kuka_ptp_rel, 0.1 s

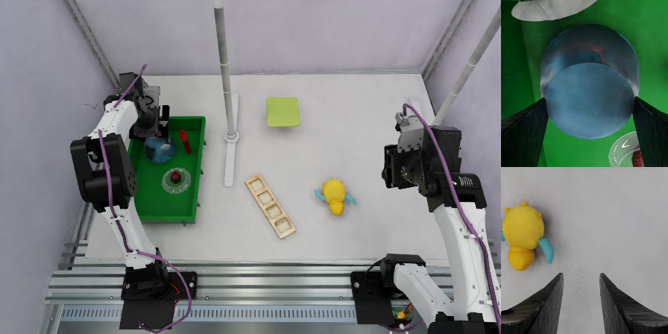R joints -3 50 53 -49 -10 -10, 236 -293 199, 69 14 -71, 19 -98 0, 30. L joints 7 115 90 -41 3 8, 443 364 72, 41 -1 -91, -2 -100 0, 68. Camera -171 20 941, 50 4 -87, 1 -100 -4

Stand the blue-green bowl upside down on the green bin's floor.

R: GRIP(30.1)
L: PTP_REL {A1 0.05, A2 -0.08, A3 -0.12, A4 0.14, A5 -0.01, A6 0.11}
L: GRIP(83.3)
